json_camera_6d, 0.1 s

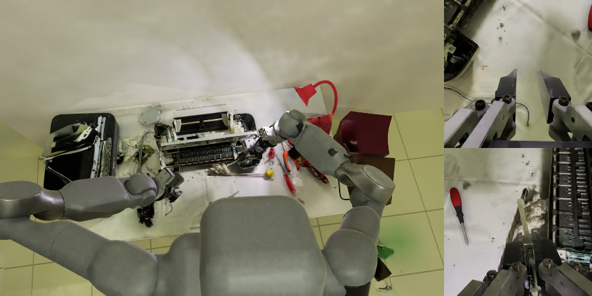R 64 53 1389, -63 47 62, -34 -88 32, 11. L -165 164 1321, 29 11 95, 65 70 -28, 21. Camera 1423, 1 -34 -94
{"right": {"position": [0.064, 0.053, 1.389], "rotation": [-0.700, 0.017, -0.714, -0.344, -0.884, 0.316], "gripper": 0.011}, "left": {"position": [-0.165, 0.164, 1.321], "rotation": [0.700, -0.702, -0.132, 0.652, 0.703, -0.282], "gripper": 0.021}}

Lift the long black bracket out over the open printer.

{"right": {"position": [0.078, 0.049, 1.396], "rotation": [-0.714, -0.004, -0.700, -0.311, -0.894, 0.322], "gripper": 0.000}, "left": {"position": [-0.191, 0.185, 1.319], "rotation": [0.673, -0.729, -0.124, 0.684, 0.677, -0.271], "gripper": 0.022}}
